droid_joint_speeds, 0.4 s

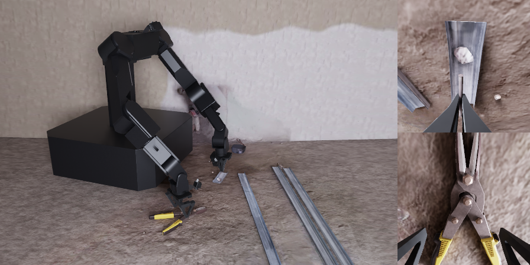R joints -38 40 82 -45 -43 29 29, 374 -375 42, 4 6 -100, 80 -60 0, 95. L joints 40 -2 -71 34 6 -41 -45, 427 58 40, 7 8 -99, -100 1 -7, 4. Camera 904 -1604 878, -32 88 -34, 94 34 0

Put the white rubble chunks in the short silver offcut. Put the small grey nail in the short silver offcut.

[0.00, 0.00, 0.00, 0.01, 0.00, 0.01, 0.00, 0.03, 0.02, 0.09, -0.06, -0.26, -0.09, 0.03, 0.22, 1.00]
